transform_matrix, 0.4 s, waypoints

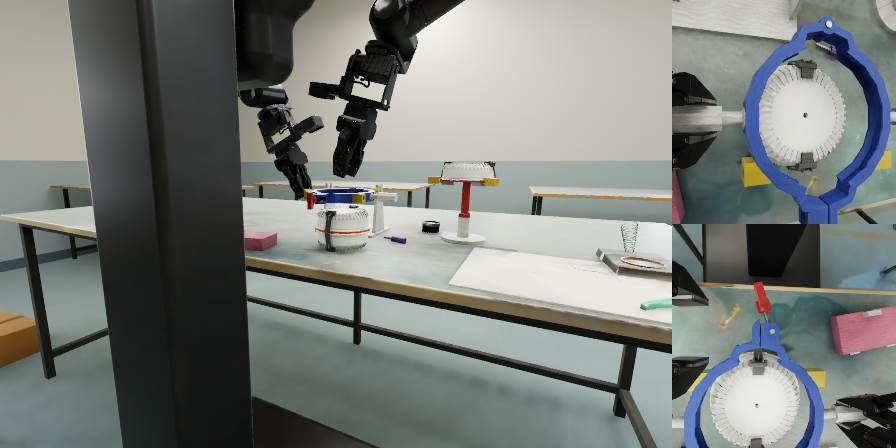R 184 -119 196, 0 28 -96, 100 -1 0, 43. L 292 63 134, -1 -43 -90, -100 2 -1, 21. Camera -479 -451 212, 87 47 -18, 47 -88 0
right matrix: 0.006 1.000 -0.001 0.184 0.960 -0.006 0.279 -0.119 0.279 -0.002 -0.960 0.196; gripper: 0.043
left matrix: -0.025 -1.000 -0.005 0.292 -0.904 0.024 -0.426 0.063 0.426 -0.006 -0.905 0.134; gripper: 0.021

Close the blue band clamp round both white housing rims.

right matrix: 0.015 1.000 0.011 0.285 0.909 -0.018 0.417 -0.194 0.418 0.004 -0.909 0.170; gripper: 0.044
left matrix: -0.025 -1.000 -0.004 0.292 -0.904 0.025 -0.427 0.063 0.427 -0.007 -0.904 0.134; gripper: 0.000
